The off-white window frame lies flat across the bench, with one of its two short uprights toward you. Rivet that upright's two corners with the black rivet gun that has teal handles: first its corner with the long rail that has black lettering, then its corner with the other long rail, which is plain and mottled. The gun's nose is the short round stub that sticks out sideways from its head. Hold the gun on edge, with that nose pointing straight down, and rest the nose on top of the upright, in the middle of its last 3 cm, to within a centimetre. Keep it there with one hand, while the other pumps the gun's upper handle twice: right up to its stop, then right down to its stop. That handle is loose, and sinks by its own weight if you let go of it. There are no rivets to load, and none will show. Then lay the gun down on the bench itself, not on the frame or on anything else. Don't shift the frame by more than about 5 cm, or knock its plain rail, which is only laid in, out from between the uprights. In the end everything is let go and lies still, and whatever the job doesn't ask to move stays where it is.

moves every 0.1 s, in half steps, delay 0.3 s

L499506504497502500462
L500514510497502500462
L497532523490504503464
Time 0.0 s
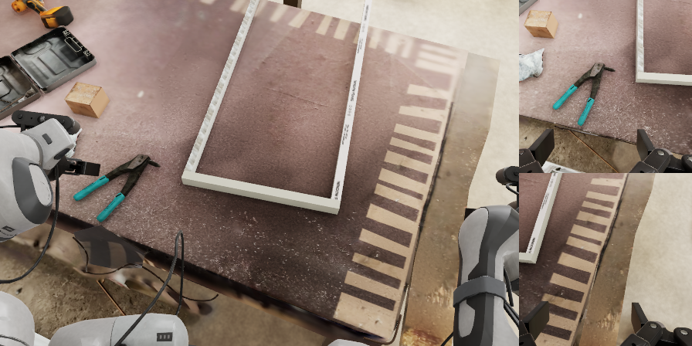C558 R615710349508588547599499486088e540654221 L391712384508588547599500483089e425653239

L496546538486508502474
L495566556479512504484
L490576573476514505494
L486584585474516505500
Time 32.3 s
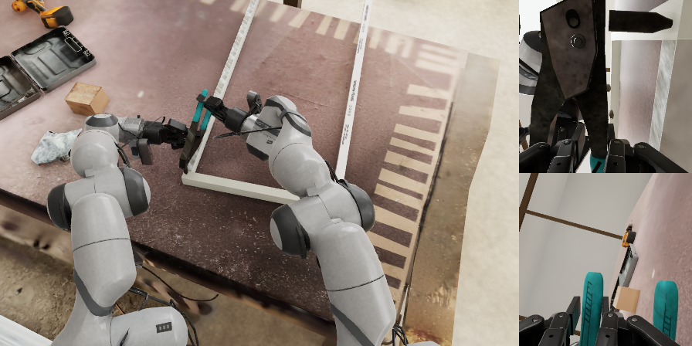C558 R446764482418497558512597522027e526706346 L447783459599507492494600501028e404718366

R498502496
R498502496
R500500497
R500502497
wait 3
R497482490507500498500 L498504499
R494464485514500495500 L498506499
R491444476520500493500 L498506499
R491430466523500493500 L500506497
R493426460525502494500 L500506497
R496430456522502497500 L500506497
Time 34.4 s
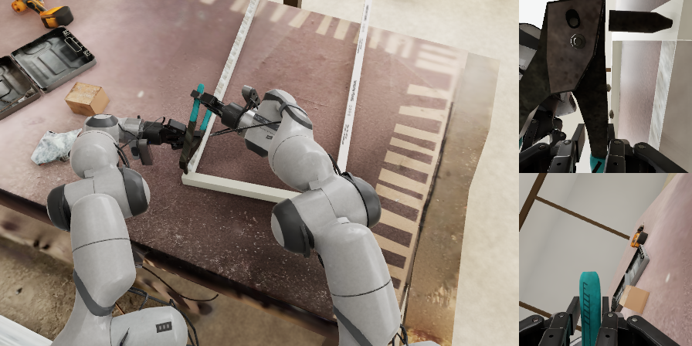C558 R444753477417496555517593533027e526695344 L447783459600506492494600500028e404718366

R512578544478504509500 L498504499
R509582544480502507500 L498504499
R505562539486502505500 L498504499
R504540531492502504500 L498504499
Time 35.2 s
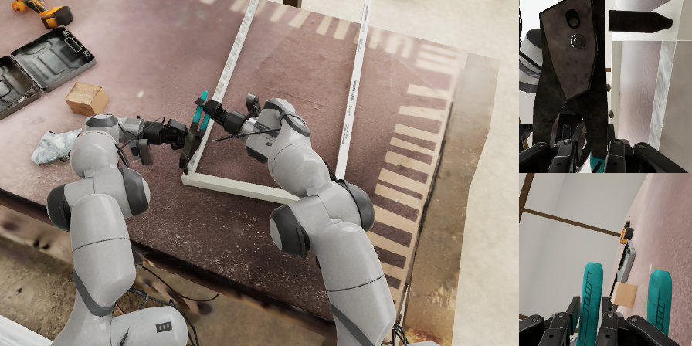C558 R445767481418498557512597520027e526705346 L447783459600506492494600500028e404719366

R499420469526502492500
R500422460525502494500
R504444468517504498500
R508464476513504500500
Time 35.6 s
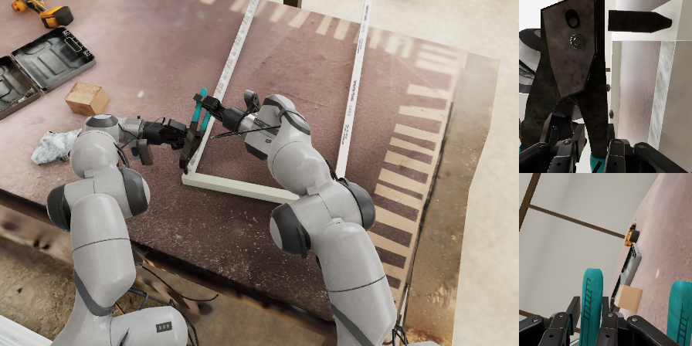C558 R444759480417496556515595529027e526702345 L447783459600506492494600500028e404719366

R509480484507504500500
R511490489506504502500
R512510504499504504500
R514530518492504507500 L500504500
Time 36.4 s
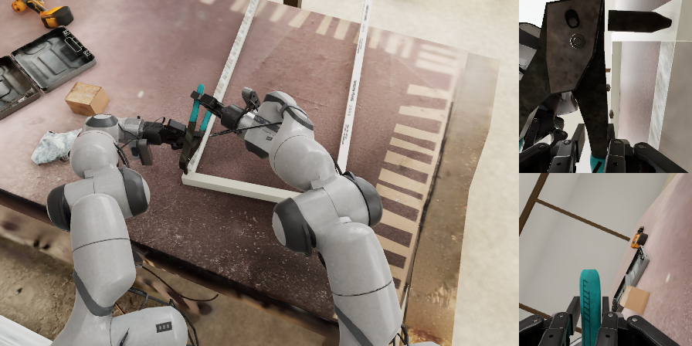C558 R444755477418495556516593531027e527695344 L447783459599506492494600501028e404719366

R500542533490500503500
R500536530489500501500
R500534530490500500500
R499532527491500498500
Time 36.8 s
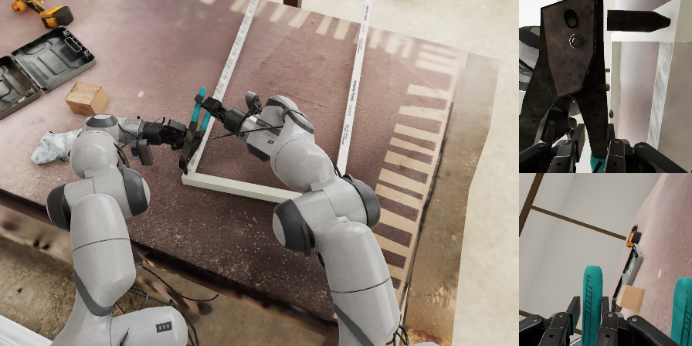C558 R446761479418496557513596526027e527700346 L447783458599506492494600501028e404719366

R499532527493500500500
R501532526493500500500
R499528524494500498500
R500524523
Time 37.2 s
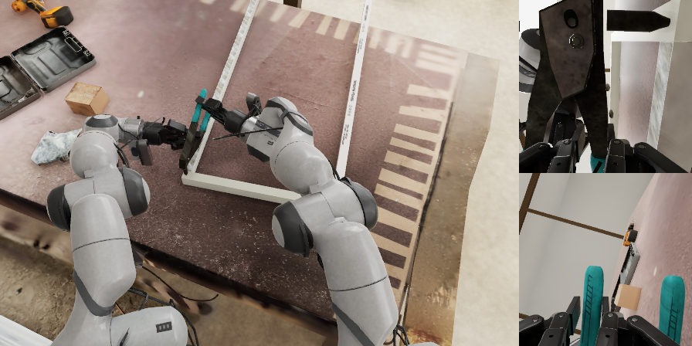C558 R446764480418497557512597522027e527704346 L447784459599506492494600501028e404719366

R500520520
R500516520
R499514517
R499512517
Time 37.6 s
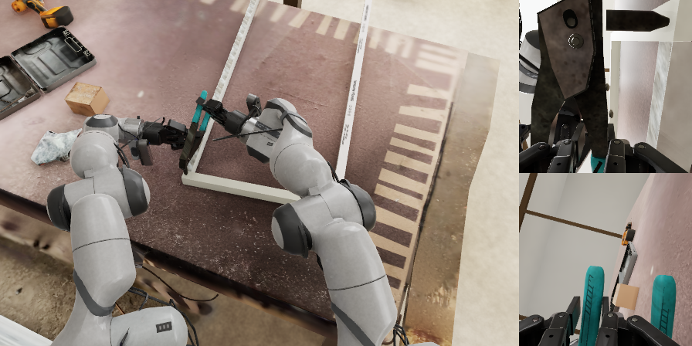C558 R446766481418497557511597521027e527706347 L447784459599507492494600501028e404719366

R499512517
R499512517
R498508516
R497500513
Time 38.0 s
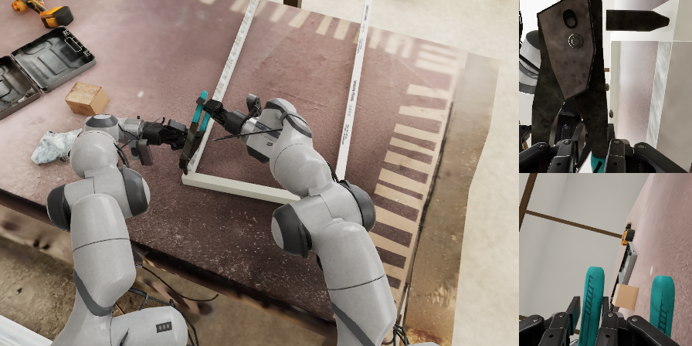C558 R446767481418498557512597520027e527707347 L447784459599507492493600501028e404719366

R497494510 L501496498
R497494508 L501494498
R498494503 L501494498
R498494499 L501494498
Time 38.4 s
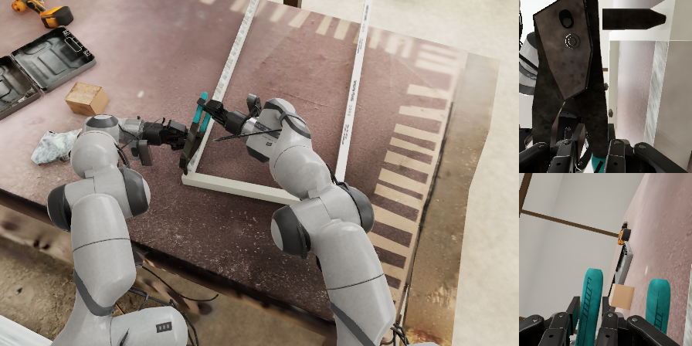C558 R446769483418499557513597519027e527710347 L447784459599507492493600501028e404719366

R500496497 L501494498
R500496497 L501494498
R500496497 L501494498
R500496497 L501494498
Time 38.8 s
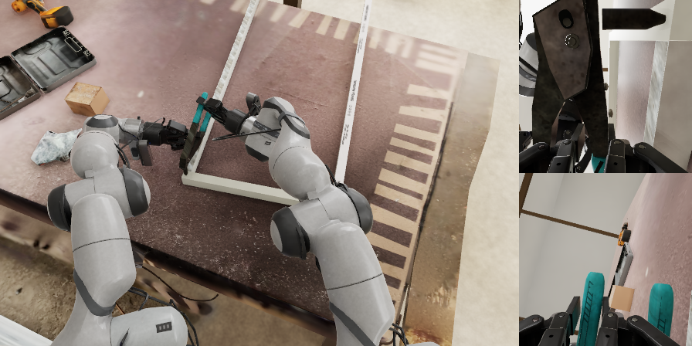C558 R446769484418499557513597520027e526711347 L447784459599507492493600501028e404719366

R500496497 L501494498
R500496497 L501494498
L501494498
L500494500
R501498498 L500494500
R502498497 L500496500
L500496500
L500496500
R502500497499500502522 L500496503
R502500497499500502522 L500496503
R502500497499500502519 L500496503
R502500497499500502509 L500496503
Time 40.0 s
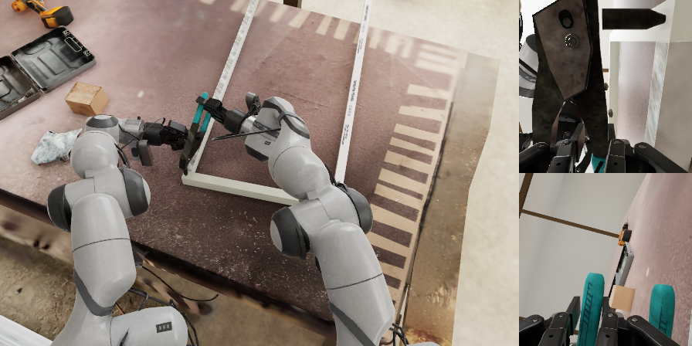C558 R445768484418499557513597520031e526711347 L447784458599507492493600501028e404719366

L500496503
L500496503
L500496503
L500496503
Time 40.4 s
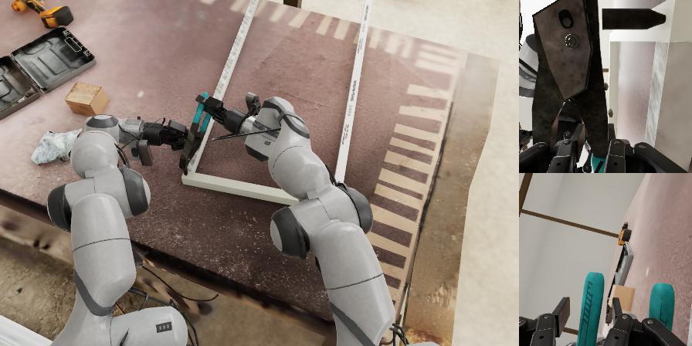C558 R446768483418499557513597519050e526710347 L447784458599507492493600501028e404719366

L500496503
L500496503
L500496503
R507490498 L500488503
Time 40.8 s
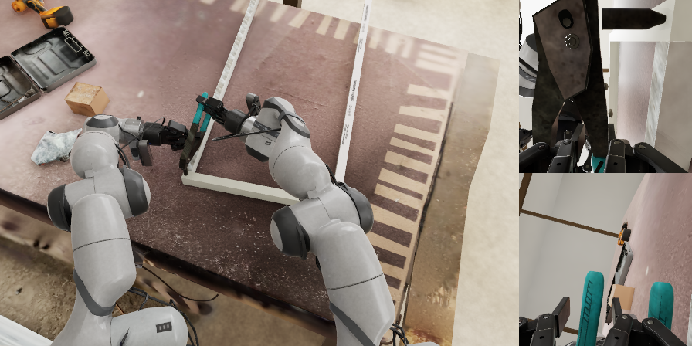C558 R446768483418499557513597519050e527710347 L447784458599507492493600501028e404719366

R513482493 L500482503
R528466483 L499458502
R541454473 L499434502
R550456465 L479422501509500514490
R552462459 L457414500518500529490
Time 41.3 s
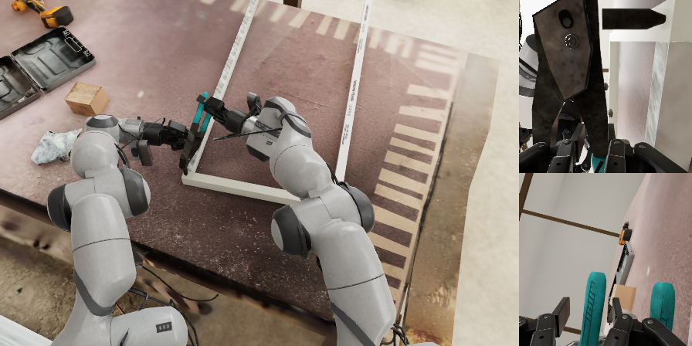C558 R447767483418499557512597519050e528707347 L447784458599507492493600501028e404718366

R544476458 L432426496526500548490
R533488460 L415440496532498560490
R519496469 L410456492533496565490
R506500479504500495500 L410466489532496567490
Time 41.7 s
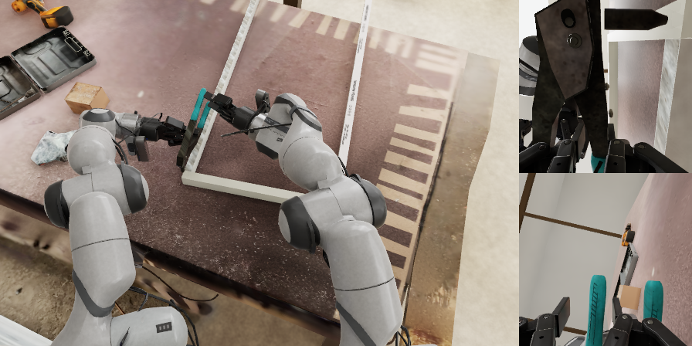C558 R455761479418498557510598518050e531697346 L443779459598517492484598509028e405710365

R500500487505500496500 L414474484532496567490
R498498493505500496500 L415478483531496569490
R497498498505500496500 L415480480529496570490
R498498499505500496500 L413480479529496570490
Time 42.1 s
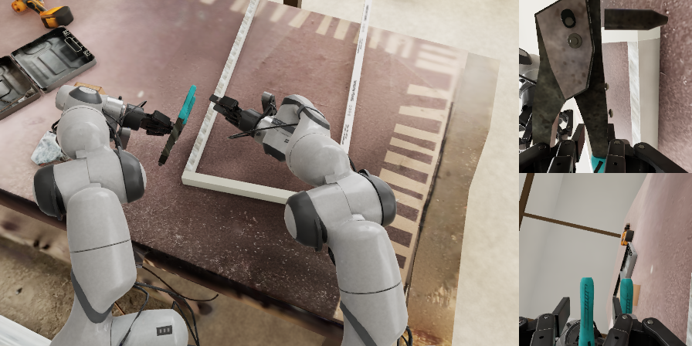C558 R457760476418499557511598517050e533692345 L428777460587549497453585524028e409692362

L411480478529496570490
L408480475528498572490
L405480473525498572490
L402480473525500572490
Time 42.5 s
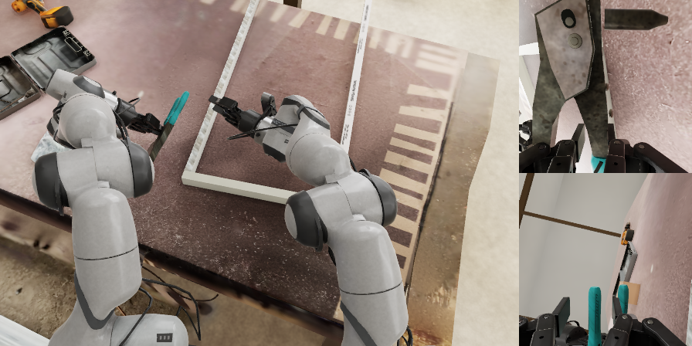C558 R457760475418499557512598518050e533691345 L415780460564576506427559534028e417678358

L397482474525502572490
L391486475525504572490
L377500469524504571490
L366512468524506571490
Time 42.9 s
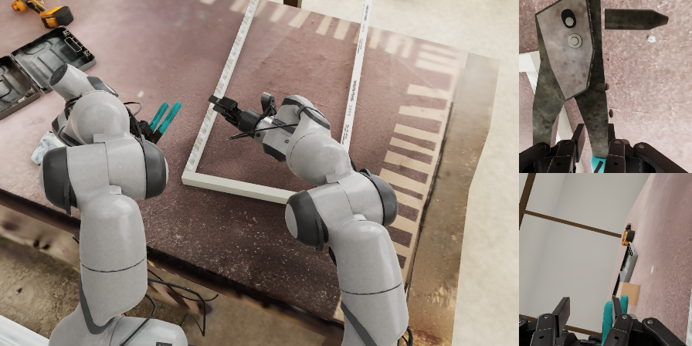C558 R457760476418499557512597519050e533691345 L402783458533593514412526539028e426669353

L385530470518506552490
L407544477513504535490
L438540493511504521490
L459532514512502514490
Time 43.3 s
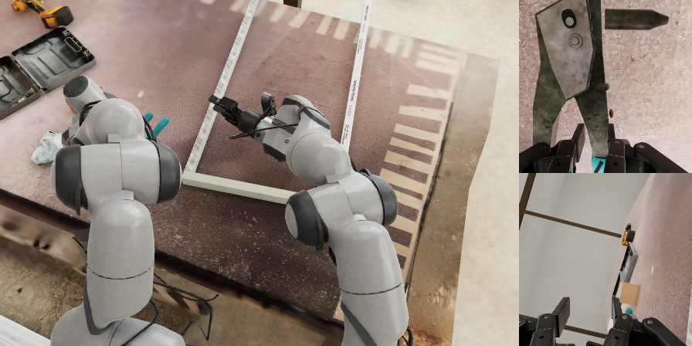C558 R457760476418499557512597519050e533691345 L386791453503598521409494542028e432667351

L475510526513500510490
L482492534512500507490
L482474537514500505490
L480464540514500505490
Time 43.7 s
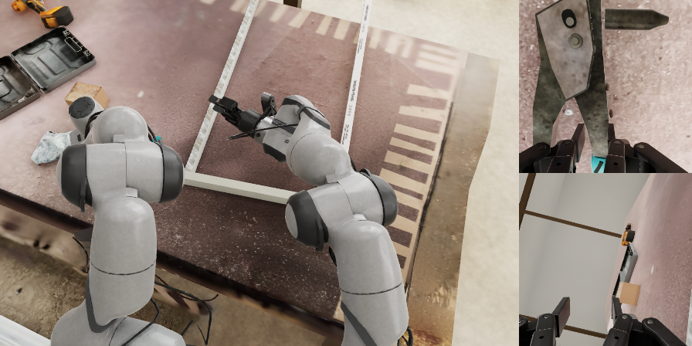C558 R457760476418499557512597519050e533691345 L380802447497598520411488543028e433670353

L477458540515500507490
L477458540515500507490
L478460539514500505490
L479460537514500505490
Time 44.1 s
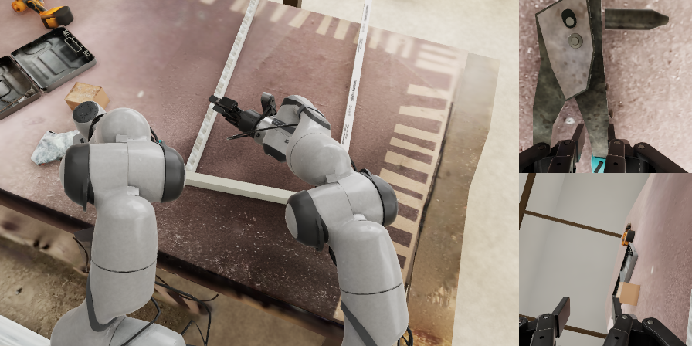C558 R457760476418499557512597519050e533691345 L381804447496598520411488544028e433671354

L484466531512500504490
L490474520509500502490
L498484509
L504492501
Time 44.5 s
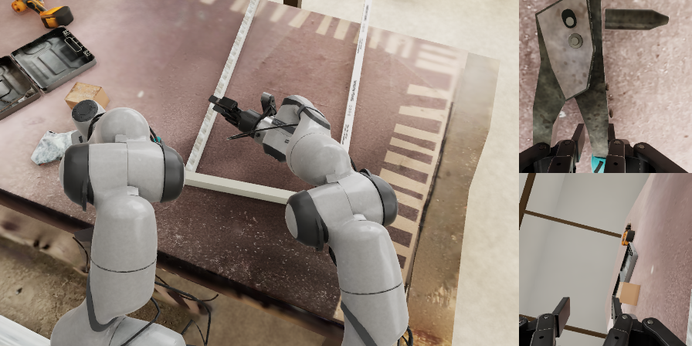C558 R457760476418499557512597519050e533691345 L378801451494597524411484543028e432671354

L505496496
L506498495
L505500494
L503502492
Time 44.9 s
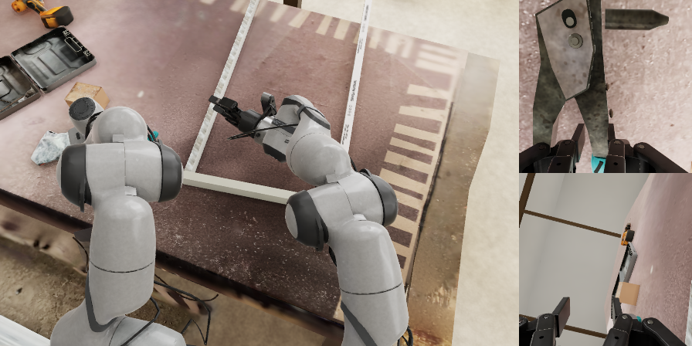C558 R457760476418499557512597519050e533691345 L377799453494596526411482543028e432671354

L502502491
L500502493
L499500494
hold
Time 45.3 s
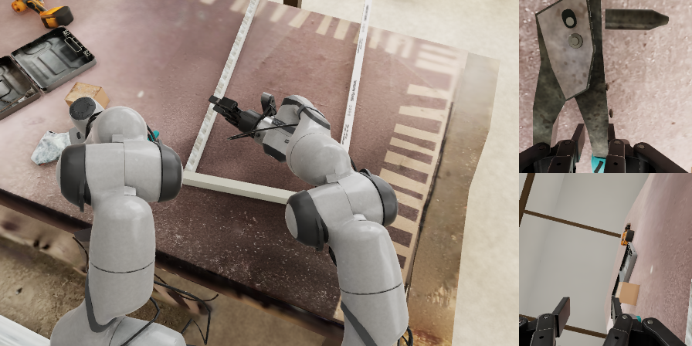C558 R457760475418499557512597519050e533691345 L378799453494596526411483543028e432670354

hold
hold
hold
hold
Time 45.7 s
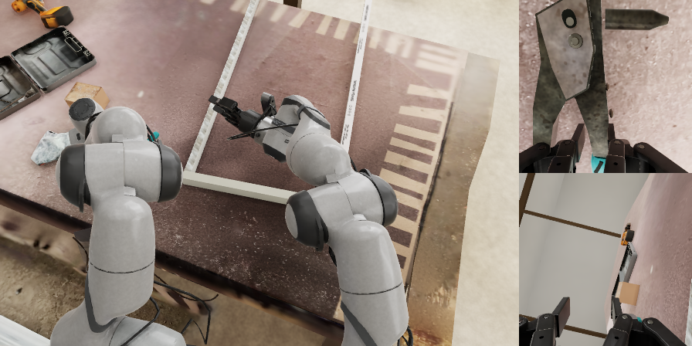C558 R457760475418499557512597519050e533691345 L378799452494596526411483543028e431670353

hold
L500512500
L500524500
L500534500
L499542502499500502490
L495542504
L494540505
L492532507
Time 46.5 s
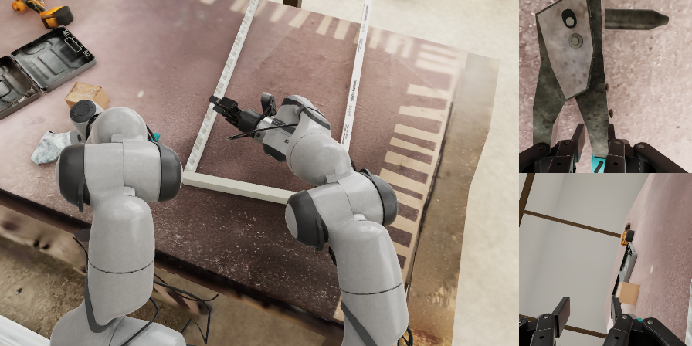C558 R457760475418499557512597519050e533691345 L379801451495596526411484543028e431670354

L491526508
L492520511
L490516513
L490514513500500503514
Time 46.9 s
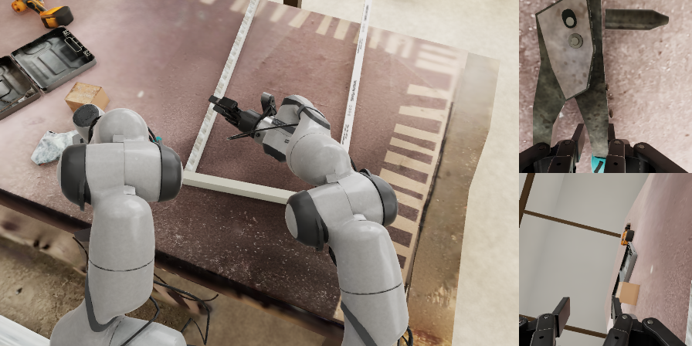C558 R457760476418499557512597519050e533691345 L379804450494597526411483543028e431672354

L490514513500500503509
L490514513500500503509
L494518508
L496526499
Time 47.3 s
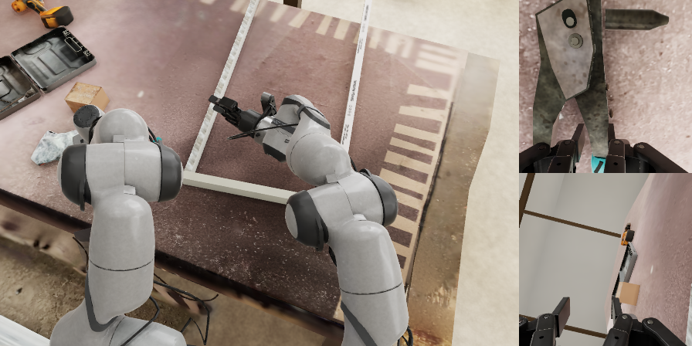C558 R457760476418499557512597519050e533691345 L379804451494596526411483543035e431672355

L496528495
L496526495
L496526495
L496526495
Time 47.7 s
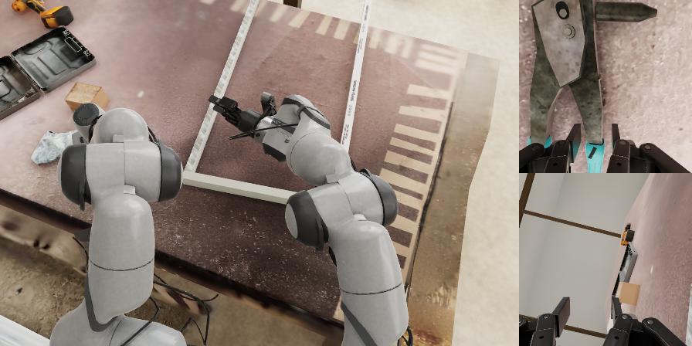C558 R457760476418499557512597519050e533691345 L378803453493596527411482543037e431671354

L496526495
L496526495
L499510489
L499492484
L501458478
L505424471
L506404469
L515398464494498498500
L520426460492496497500
L522458459491496496500
L520484460491496496500
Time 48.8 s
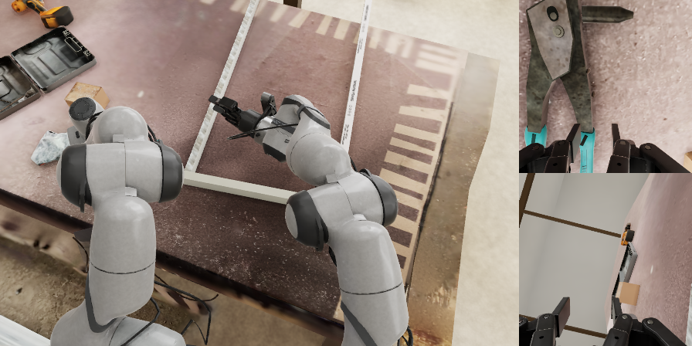C558 R457760476418499557512597519050e533691345 L376793454491595529412479543037e432669352

L516496462492496497500
L514498465492496497500
L514496468494496498500
L514492475494498498500
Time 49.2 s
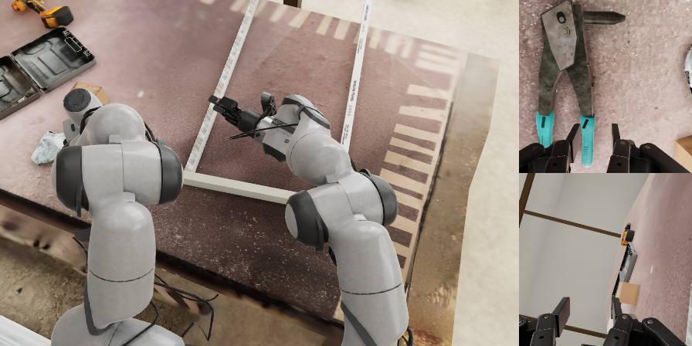C558 R457760476418499557512597519050e533691345 L377788453492596528412480543037e433664349

L511490483
L506492489
L501496496
hold
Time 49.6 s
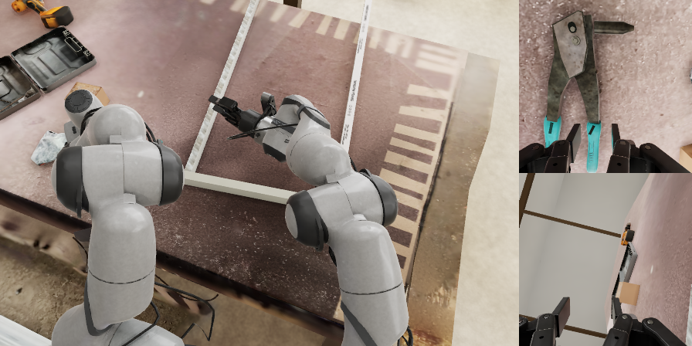C558 R457760476418499557512597519050e533691345 L379788449493596525411482543037e434663348

L498502503
L499502504
L498502506
L498502506
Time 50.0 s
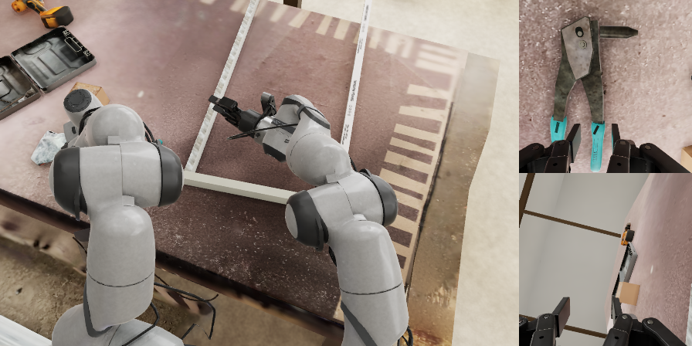C558 R457760476418499557512597519050e533691345 L379787448493597525411483543037e434662346

L498502506
L498502506
L498502506
L498502506
L498502506
L498502506
L499502504
L498504503
L498504503
L499504502
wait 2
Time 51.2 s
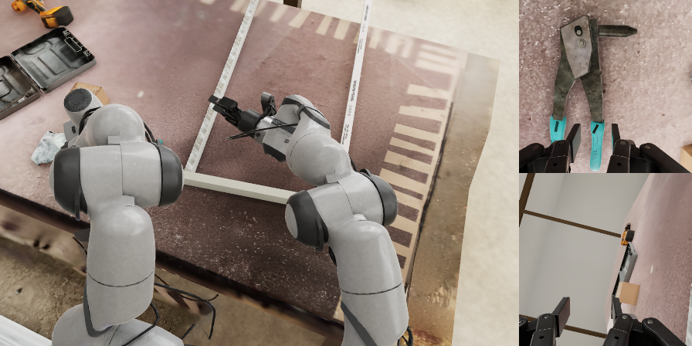C558 R457760476418499557512597519050e533691345 L379787448493597525411482543037e434662347

hold
hold
hold
hold
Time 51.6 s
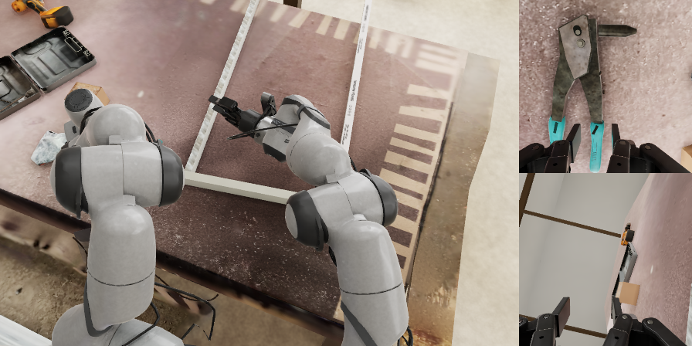C558 R457760476418499557512597519050e533691345 L379788449493597525411482543037e434663347

done
